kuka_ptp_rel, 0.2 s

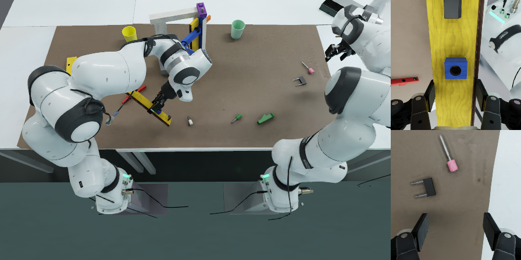R joints -22 -2 -7 -118 3 121 -33, 505 -656 184, 10 1 -100, 8 -100 0, 69. L joints -73 3 19 -122 15 79 54, 273 197 142, -26 70 -67, -89 11 45, 57. Camera -226 3 1034, 40 0 -92, -1 -100 0

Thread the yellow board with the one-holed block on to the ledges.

R: GRIP(68.9)
L: PTP_REL {A1 -0.70, A2 1.45, A3 -0.86, A4 -0.18, A5 6.58, A6 -0.20, A7 -0.98}
L: GRIP(17.5)
